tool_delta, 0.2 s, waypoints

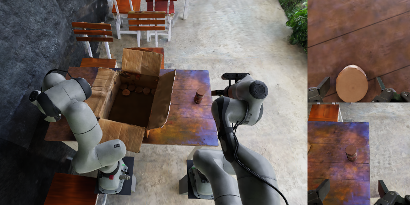R 383 843 527, 3 87 50, 100 -3 -2, 87. L -661 1222 610, 9 97 21, 92 -1 -38, 84. Camera 1242, 0 87 49, 100 0 0

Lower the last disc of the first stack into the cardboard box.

L495496502501501501501
